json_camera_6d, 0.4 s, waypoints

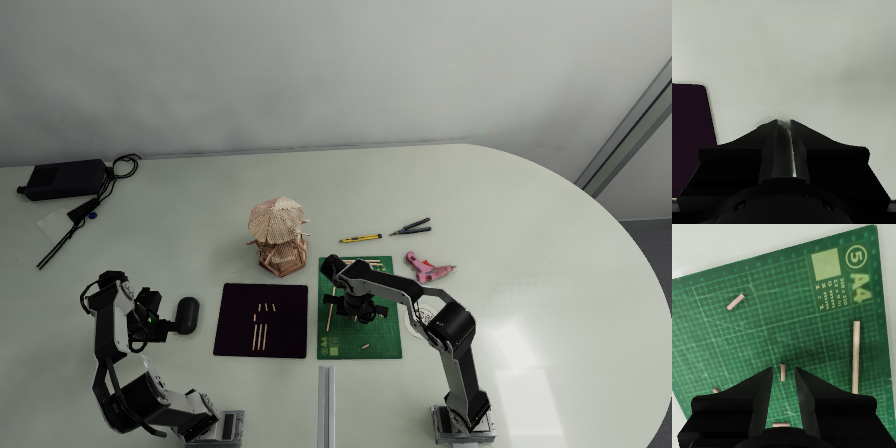R 51 254 1020, 2 58 81, -97 -18 16, 20. L -433 285 930, 2 57 82, -100 1 1, 12. Camera 1015, -2 -56 -83
{"right": {"position": [0.051, 0.254, 1.020], "rotation": [-0.236, 0.795, -0.558, -0.971, -0.179, 0.157], "gripper": 0.020}, "left": {"position": [-0.433, 0.285, 0.930], "rotation": [0.004, 0.823, -0.567, -1.000, 0.015, 0.014], "gripper": 0.012}}

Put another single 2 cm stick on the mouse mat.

{"right": {"position": [0.054, 0.254, 1.027], "rotation": [-0.238, 0.801, -0.550, -0.971, -0.185, 0.151], "gripper": 0.020}, "left": {"position": [-0.433, 0.286, 0.930], "rotation": [0.005, 0.823, -0.568, -1.000, 0.015, 0.014], "gripper": 0.012}}
